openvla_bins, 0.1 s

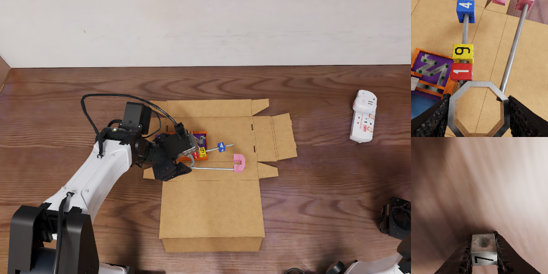R 494 247 778, 0 50 87, -34 81 -47, 20. L -58 66 761, 62 23 75, 29 82 -49, 52. Camera 818, -1 -50 -87

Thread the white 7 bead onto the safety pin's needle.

125 124 119 126 125 129 0 128 128 128 128 128 128 30
